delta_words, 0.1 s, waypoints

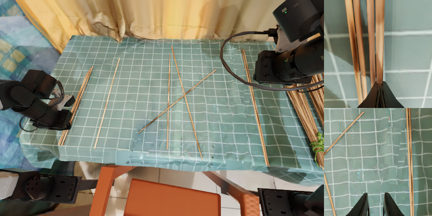R 253 320 245, 5 89 45, 100 0 -10, 17. L -378 519 177, -1 100 -1, 100 0 -9, 3. Camera 542, -3 90 43, 100 3 0

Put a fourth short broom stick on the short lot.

R right 0 tipaway 0 open 1 L right 1 down 4 away 2 tipaway 1 close 3
